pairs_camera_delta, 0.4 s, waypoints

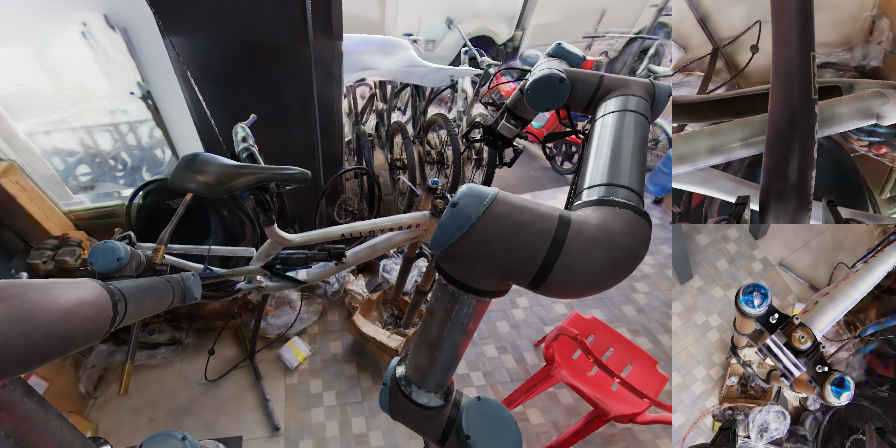R 393 -171 898, -29 59 75, -78 -60 17, 87. L -585 145 1015, -22 23 95, -97 -10 -20, 53. Camera 1841, -3 -69 -72

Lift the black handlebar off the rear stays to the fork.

R: position x=+0 y=+0 z=+0 rotation rx=-0.1 ry=+0.0 rz=+0.1 | L: position x=+0 y=+0 z=+4 grip=-53
